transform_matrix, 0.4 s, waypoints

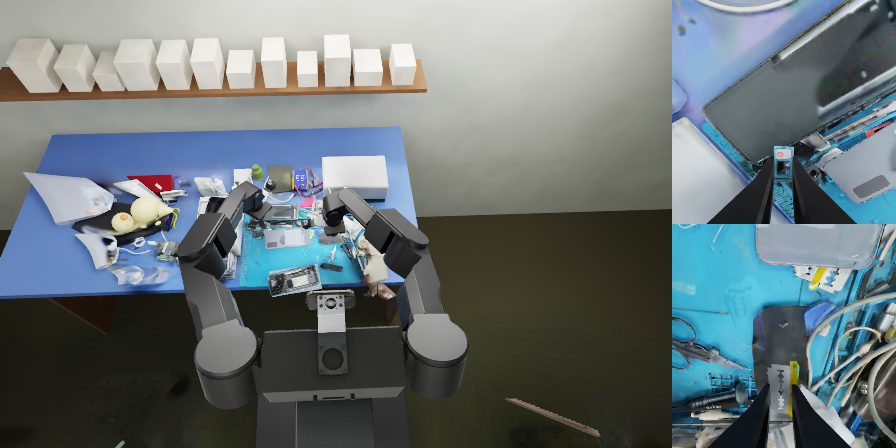R 534 -27 43, 3 -2 -100, 99 13 3, 15. L 609 235 45, 10 -2 -99, -59 -81 -4, 13. Camera -186 13 1287, 52 -3 -85, -5 -100 1
right matrix: -0.133 0.991 0.031 0.534 0.991 0.133 -0.018 -0.027 -0.022 0.028 -0.999 0.043; gripper: 0.015
left matrix: 0.801 -0.590 0.102 0.609 -0.592 -0.806 -0.020 0.235 0.094 -0.044 -0.995 0.045; gripper: 0.013

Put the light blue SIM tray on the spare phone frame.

right matrix: -0.056 0.998 0.005 0.535 0.998 0.056 -0.006 -0.019 -0.006 0.004 -1.000 0.039; gripper: 0.011
left matrix: 0.813 -0.570 0.121 0.638 -0.573 -0.819 -0.007 0.244 0.103 -0.064 -0.993 0.051; gripper: 0.007
